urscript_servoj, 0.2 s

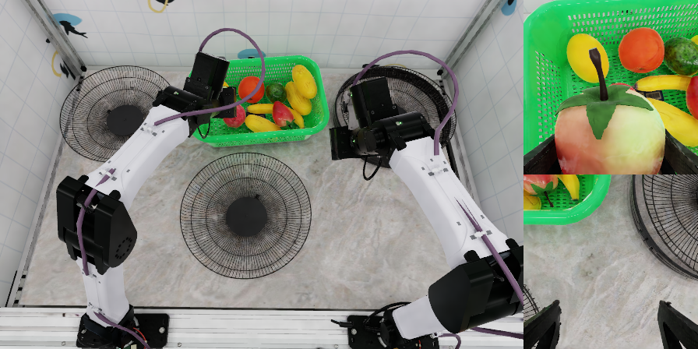R joints 18 96 87 -55 4 9, 391 -201 181, 45 6 -89, 12 -99 0, 66. L joints -26 119 107 -38 -11 -19, 514 99 174, 66 -10 -75, -6 -100 7, 55. Camera -1 -5 857, 42 0 -91, 1 -100 0
servoj([0.3175, 1.6679, 1.5203, -0.9636, 0.0653, 0.1533]) # right
rq_move(71) # right
servoj([-0.4473, 2.0747, 1.8707, -0.6687, -0.1849, -0.3302]) # left
rq_move(103) # left

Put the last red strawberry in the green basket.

rq_move(69) # right
servoj([-0.5011, 2.2443, 2.0475, -0.5807, -0.0321, -0.0443]) # left
rq_move(215) # left
